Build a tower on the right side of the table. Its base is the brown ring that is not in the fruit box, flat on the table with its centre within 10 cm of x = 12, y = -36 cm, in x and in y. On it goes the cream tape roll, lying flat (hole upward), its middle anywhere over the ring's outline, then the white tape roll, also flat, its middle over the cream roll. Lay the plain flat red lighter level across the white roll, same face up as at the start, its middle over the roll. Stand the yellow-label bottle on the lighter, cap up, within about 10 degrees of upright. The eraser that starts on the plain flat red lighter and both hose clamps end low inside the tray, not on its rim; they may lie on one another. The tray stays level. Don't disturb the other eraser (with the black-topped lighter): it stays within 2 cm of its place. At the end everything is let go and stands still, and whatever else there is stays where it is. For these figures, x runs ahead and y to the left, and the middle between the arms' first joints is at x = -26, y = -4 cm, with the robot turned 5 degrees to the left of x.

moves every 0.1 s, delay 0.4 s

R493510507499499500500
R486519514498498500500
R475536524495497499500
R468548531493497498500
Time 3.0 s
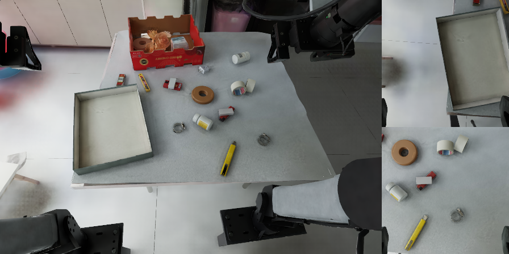C555 R559565341495588548599500512098 L420563324493588547599500515098

R464558536490496497500
R463561538489496497500
R462562539488495496500
R461562539488494496500
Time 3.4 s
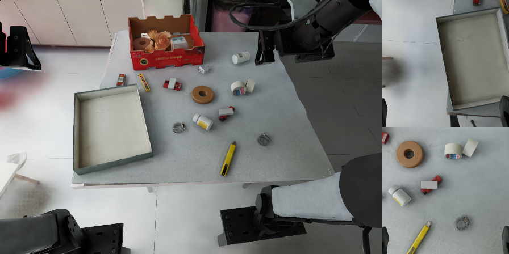C555 R553572347492588546599500517098 L420563324493588547599500515098

R461561539489494496500
R461556543492493496500
R464547543496494497500
R467544541497495498500
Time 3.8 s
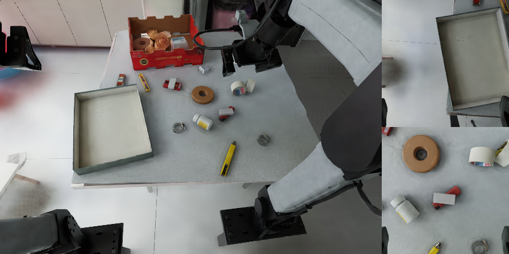C555 R539594360490594533596501526098 L420564324493588547599500515098

R476539532499496499500
R482535526500497499500
R489525518
R492518515
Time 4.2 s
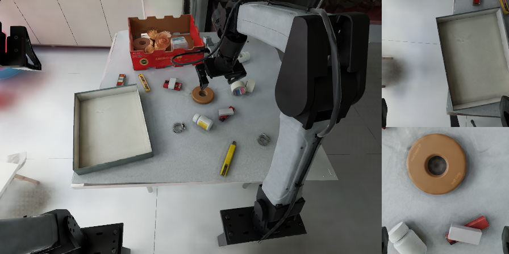C555 R527616372492598518594502535098 L420564324493588547599500515098

R495507512503499500500
R496501508
R497500506
R497500506
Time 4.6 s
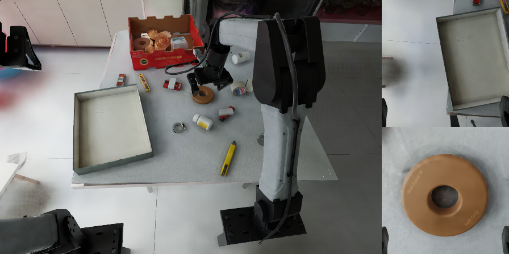C555 R522630377492599514593502537098 L420564324493588547599500515098

R497500506
R497500506
R497499506
R497497505
R499497504
R500498502
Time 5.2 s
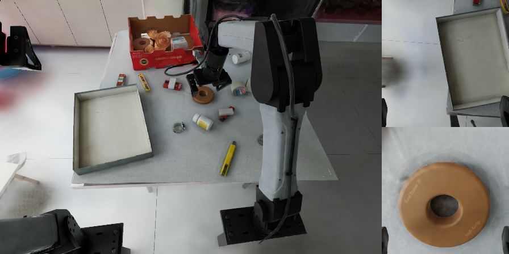C555 R522632379492599514593502537098 L420564324493588547599500515098

hold
hold
hold
R499506502
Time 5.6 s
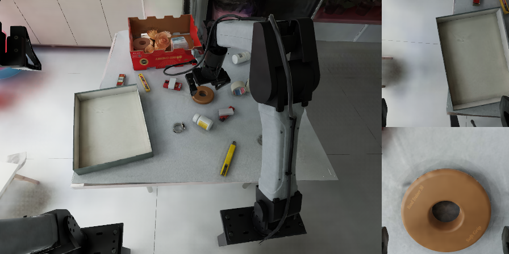C555 R521631380492598516593501538098 L420564324493588547599500515098

R498512504
R499517503
R499519501
R500514499
R501511497
R501508496
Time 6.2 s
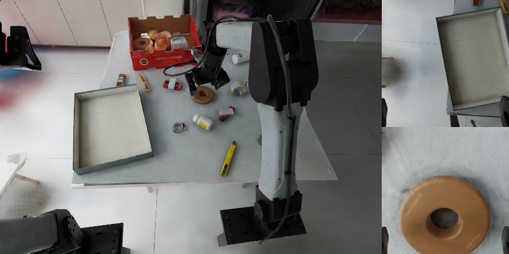C555 R521633381492598517593501538098 L420564324493588547599500514098

R501507495
R501507495
R501506495
R501506495
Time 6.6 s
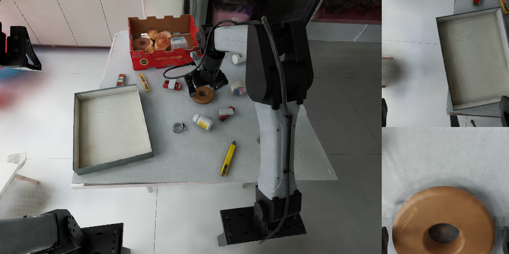C555 R520636383492598518593501538098 L420564324493588547599500514098

R501506495
R501506495
R501505495
R501504495
R501504496
R501503497
R501501498
hold
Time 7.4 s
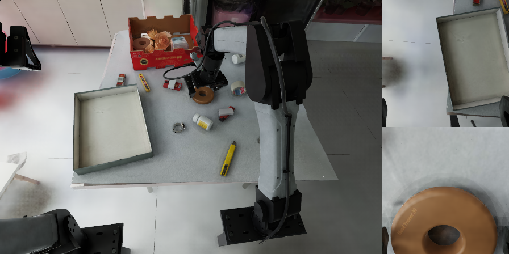C555 R520637382492598517593501538098 L420564324493588547599500514098

hold
hold
R500500500501501500479
R500500500501501500479
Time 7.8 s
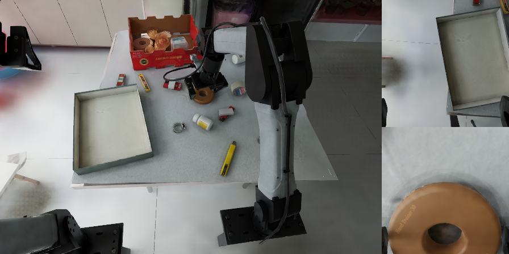C555 R521638382492598516593501538098 L420564324493588547599500514098

R500499500500500500490
R500499500500500500491
R500498500500500500491
hold
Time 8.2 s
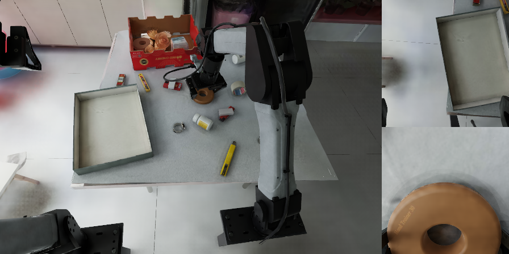C555 R521638382493598516593501538088 L420564324493588547599500514098

R499481503502501501490 L509507508
R498464506505501501490 L518514516500501500500
R506449506505504502490 L532524529500502500492
R513434506507507502490 L539531537501500500492
R532431504509513503490 L546538543500500499482
R549436500510517503490 L547543545499498499486
R567450494508522502490 L549544547499499499480
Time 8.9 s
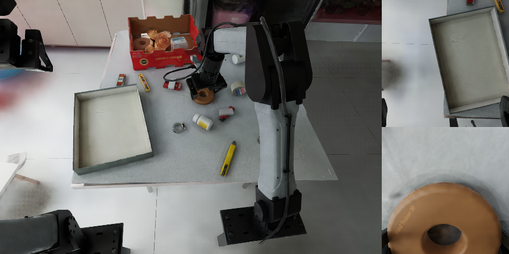C555 R521637380494599513593501538087 L425567328496588547600500510097

R573468485504523501490 L549544547499499500486
R572481481502523500490 L549543547499500500484
R570485481503523500490 L549543547500500500490
R570486483504523500490 L550542549501501500494
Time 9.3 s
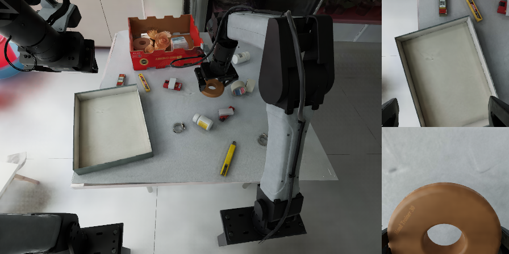C555 R530623378494598517596501528087 L443579343500587549600499501075

R570487485506523500490 L551537551502502500500
R567493486506521499490 L552532555504502500500
R562498485505519499490 L552528558506502499500
R549511488503515499490 L547528554505501499500
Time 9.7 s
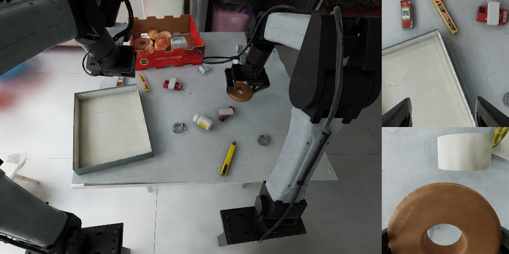C555 R554621370498599515600501504087 L461596359503589546600499495056

R539521490502512500490 L541528550505501499500
R523523495501508500490 L530526543505500499500
R513525497500506500490 L521523538505500499500
R506523499500504500490 L512517530505499499500
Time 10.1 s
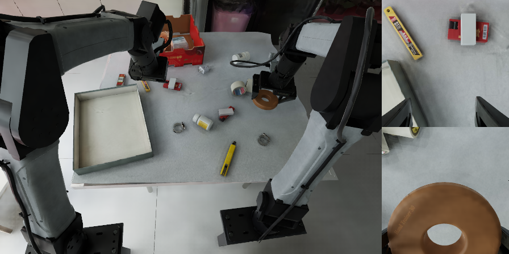C555 R575624364502599516598501481087 L479613374505589545599500489055

R505520498500504500490 L508512524505499499500
R505510499500503500490 L505502517504499499500
R505503500500503500490 L504495514504499499500
R506500501501503500490 L503490513505499499500
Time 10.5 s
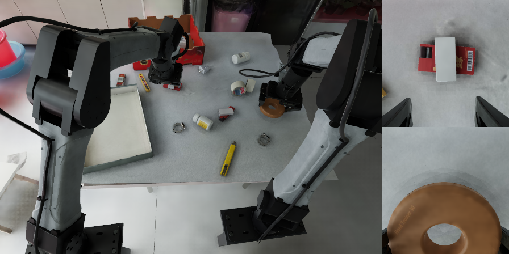C555 R581632362504598518597500474087 L488626385507589545599500486055

R506499501501503500490 L503490512505499499500
R506499501 L502491511504499499500
R505499501 L502493509503499499500
R505499501 L500496506
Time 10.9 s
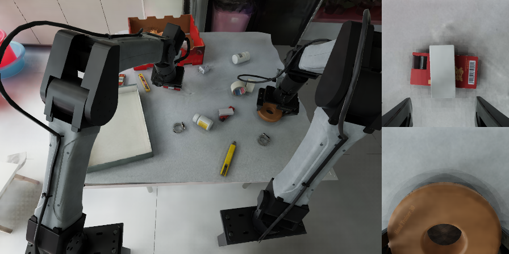C555 R581636362504598517597500474087 L489630388507589545599500486055

R504499501 L499500502
R502499501 L499502501
R501499502
hold
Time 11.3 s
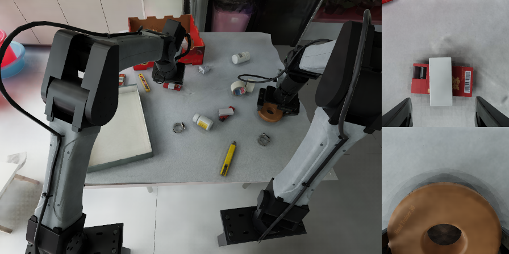C555 R582636361504598517596501473087 L490628390508587548599499486055

hold
hold
R500499502
hold
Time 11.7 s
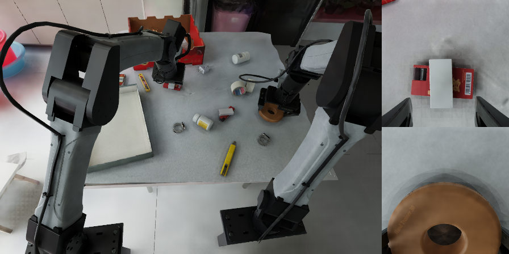C555 R582636361504598517596501471087 L490628390507587548599499486055

R501499501
R500499501
R500498501
R500499501
L499505505501499500500
L498511509
L498515509
L498518507
L497513505
L497508505
L496503503
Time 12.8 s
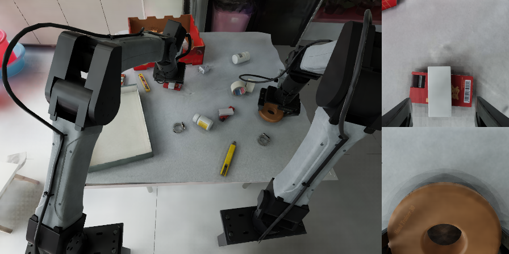C555 R582636361504598517596501471087 L491629392508586550599499487055

L496500503
L496500502
L496501501
L495502501
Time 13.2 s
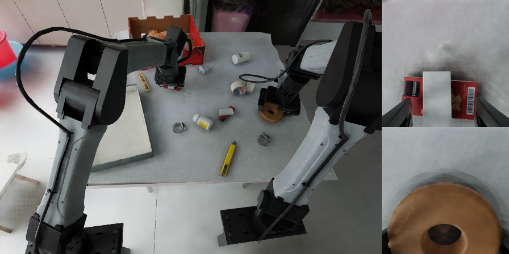C555 R582636361504598517596501471087 L491634394508587549599499487055

L495503500
L496503500
L497502499
L499502499
